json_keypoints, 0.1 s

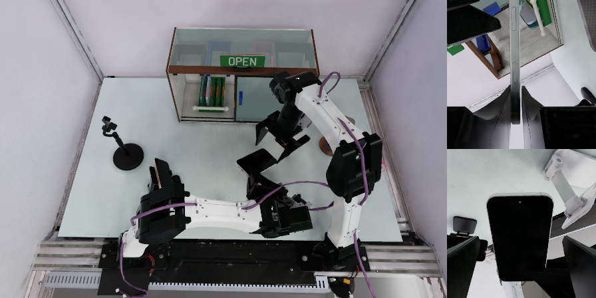R 289 -113 171, -14 16 -98, -74 -67 -1, 86. L 211 -59 176, 95 2 -30, -29 36 -89, 10. Camera -169 6 955, 51 2 -86, 2 -100 -2
{"right": {"points": [306.1, -132.6, 287.9, 328.4, -77.4, 171.0, 250.1, -148.6, 170.3]}, "left": {"points": [96.9, -62.3, 212.8, 206.9, -54.0, 163.3, 215.5, -64.6, 189.5]}}

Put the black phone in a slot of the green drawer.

{"right": {"points": [310.5, -156.3, 311.6, 331.7, -117.5, 195.2, 287.2, -165.6, 189.7]}, "left": {"points": [117.6, -22.7, 212.1, 226.3, -17.5, 160.5, 233.3, -19.7, 179.1]}}
